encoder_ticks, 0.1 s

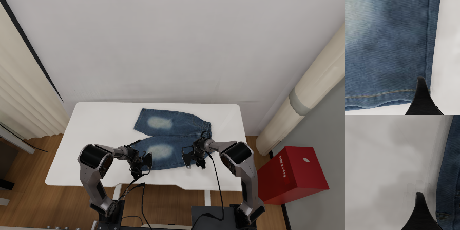R joints 35 119 -60 -1 37 -75, 272 -115 41, -2 -1 -100, 93 36 -2, 43. L joints -22 105 -33 1 23 60, 213 220 42, -1 1 -100, -99 -12 1, 43. Camera -106 -8 1071, 56 4 -83, 4 -100 -2
2444,3398,1362,2037,2464,1193,43,1792,3242,1667,2061,2310,2726,43

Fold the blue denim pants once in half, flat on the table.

2440,3408,1348,2033,2469,1190,42,1793,3252,1657,2062,2312,2722,42
